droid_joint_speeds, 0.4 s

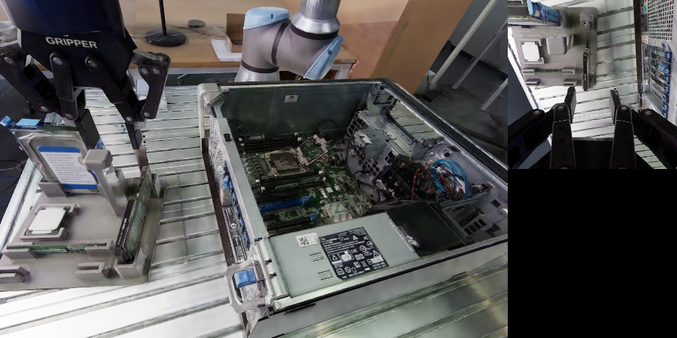R joints 40 -82 97 -106 -91 -38, 333 445 228, 0 0 -100, -98 20 0, 42. Camera 267 689 418, -28 -63 -72, -95 28 12

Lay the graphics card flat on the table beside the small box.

[-0.01, 0.03, 0.07, -0.11, 0.00, -0.01, 0.52]
